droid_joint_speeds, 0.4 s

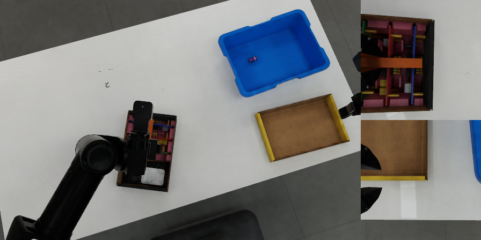R joints -45 -80 67 -85 -97 64 -10, 303 -527 87, 0 0 -100, -3 -100 0, 27. L joints -32 30 -49 -96 100 66 65, 392 87 61, 24 -9 -97, -39 -92 -1, 16. Camera 209 37 1024, 23 -7 -97, -29 -96 0

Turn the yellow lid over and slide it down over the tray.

[0.11, 0.24, 0.08, 0.27, 0.17, -0.20, 0.11, 0.71, 0.00, 0.00, 0.00, 0.00, 0.00, 0.00, 0.00, 0.71]
